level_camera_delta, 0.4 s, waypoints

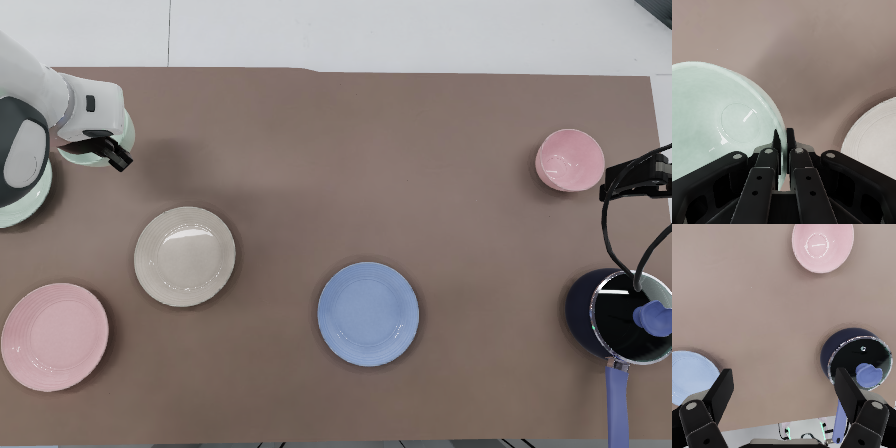R 384 427 105, 4 100 2, 99 -3 -15, 88. L -369 618 229, -8 100 6, 75 10 -66, 7. Camera 755, 2 99 17, 100 -2 0

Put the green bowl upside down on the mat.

L542460483474478461493
